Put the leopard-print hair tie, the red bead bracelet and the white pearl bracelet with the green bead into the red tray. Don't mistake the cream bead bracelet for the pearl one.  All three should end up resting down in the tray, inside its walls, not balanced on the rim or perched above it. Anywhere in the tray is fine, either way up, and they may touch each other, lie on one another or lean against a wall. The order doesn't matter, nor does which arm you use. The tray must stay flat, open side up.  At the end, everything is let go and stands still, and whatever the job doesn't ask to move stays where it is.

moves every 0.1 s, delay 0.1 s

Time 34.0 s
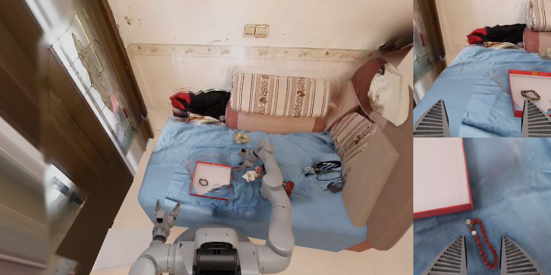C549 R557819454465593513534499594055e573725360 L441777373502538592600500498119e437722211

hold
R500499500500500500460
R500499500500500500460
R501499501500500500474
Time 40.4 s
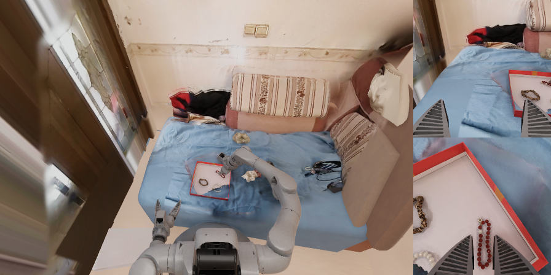C549 R520812440472593524566500575032e587722357 L441777373502538592600500498119e437722211

R506459496
R511463491
R515474489e522478496
R515482489e523478495
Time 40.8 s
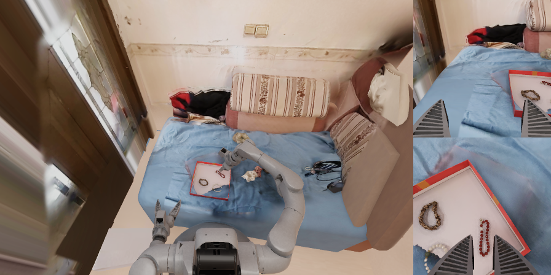C549 R523798437472593524566501575032e591715357 L441777373502538592600500498119e437722211

R510486499
R502493502
hold
R498500500
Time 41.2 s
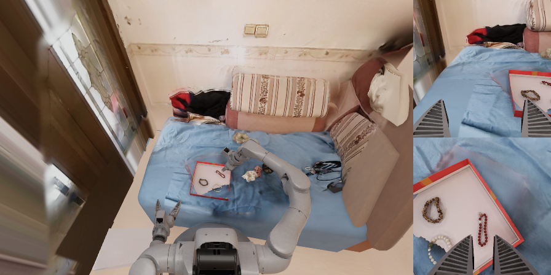C549 R526794436472593525566500575032e596710356 L441777373502538592600500498119e437722211

R498500499
R498501499
R498501499
R498501499
R498501499
R498501499
R498501499
R498501499
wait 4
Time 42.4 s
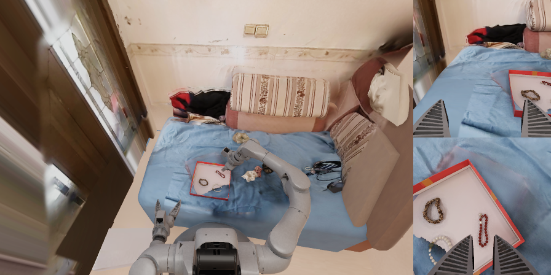C549 R526793436472593525566500575032e596710356 L441777373502538592600500498119e437722211

hold
hold
hold
hold
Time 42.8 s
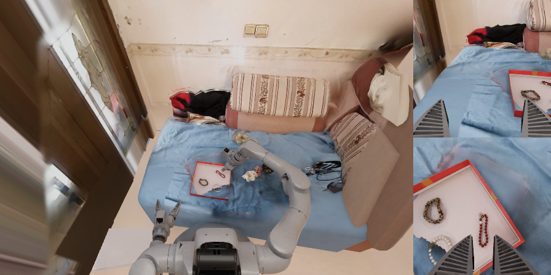C549 R526793436472593525566500575032e596710356 L441777373502538592600500498119e437722211

hold
hold
hold
hold
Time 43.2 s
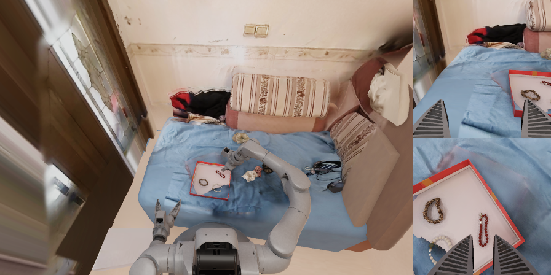C549 R526794436472593525566500575032e596710356 L441777373502538592600500498119e437722211

done
